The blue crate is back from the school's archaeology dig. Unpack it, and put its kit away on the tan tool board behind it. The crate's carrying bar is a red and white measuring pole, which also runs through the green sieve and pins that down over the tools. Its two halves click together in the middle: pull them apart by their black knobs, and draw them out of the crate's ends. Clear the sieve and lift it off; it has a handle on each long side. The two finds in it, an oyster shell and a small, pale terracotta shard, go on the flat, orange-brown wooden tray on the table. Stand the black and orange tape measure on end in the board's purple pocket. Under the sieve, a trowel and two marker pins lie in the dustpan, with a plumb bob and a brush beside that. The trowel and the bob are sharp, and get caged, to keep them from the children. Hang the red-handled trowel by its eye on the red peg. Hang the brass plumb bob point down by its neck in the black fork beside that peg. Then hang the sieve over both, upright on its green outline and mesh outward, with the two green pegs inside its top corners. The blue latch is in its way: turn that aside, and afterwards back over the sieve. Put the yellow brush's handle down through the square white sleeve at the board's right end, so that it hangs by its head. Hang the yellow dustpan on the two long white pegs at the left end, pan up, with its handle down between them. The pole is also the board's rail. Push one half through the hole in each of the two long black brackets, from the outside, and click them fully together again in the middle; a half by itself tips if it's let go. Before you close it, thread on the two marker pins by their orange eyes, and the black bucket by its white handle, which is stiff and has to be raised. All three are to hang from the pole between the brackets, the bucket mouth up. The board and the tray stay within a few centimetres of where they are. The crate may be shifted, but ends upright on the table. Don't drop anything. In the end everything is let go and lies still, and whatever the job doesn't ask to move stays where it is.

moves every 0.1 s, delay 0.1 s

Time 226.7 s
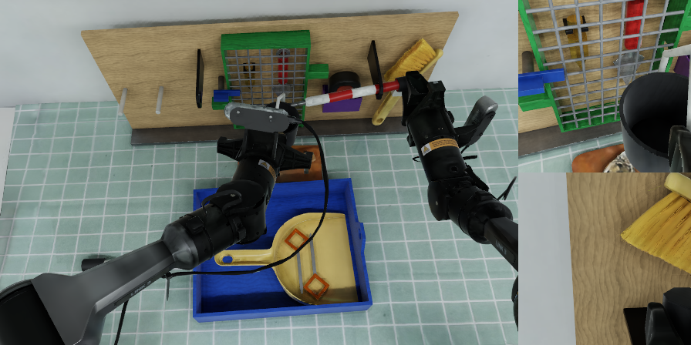C563 R560655373487509599501600491024 L502658351518549585598501478005

L527498505
L529500505
L529502505
L529502505
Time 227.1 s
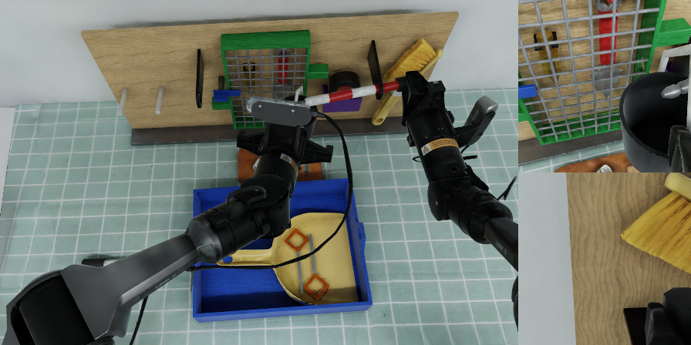C563 R560655373487509599501600491024 L510656353519548586598500478005

L529502504
L529502504
L529501504
L528501505499501500496
